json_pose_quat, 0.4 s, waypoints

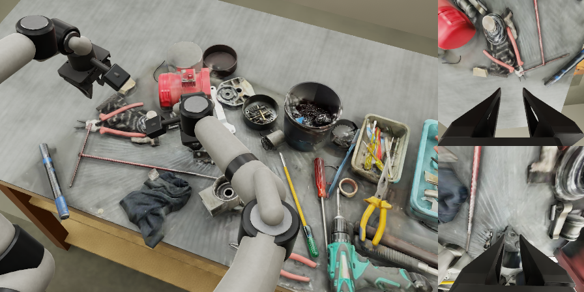R 514 61 20, 0 1 -100, 87 50 0, 27. L 505 304 137, -1 0 -100, -98 18 1, 41. Camera 4 -191 947, 48 18 -86, 35 -94 0
{"right": {"position": [0.514, 0.061, 0.020], "rotation": [0.004, -0.500, -0.866, -0.004], "gripper": 0.027}, "left": {"position": [0.505, 0.304, 0.137], "rotation": [0.003, 0.641, -0.768, -0.002], "gripper": 0.041}}

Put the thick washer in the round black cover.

{"right": {"position": [0.514, 0.059, 0.009], "rotation": [0.003, -0.502, -0.865, -0.001], "gripper": 0.025}, "left": {"gripper": 0.042}}
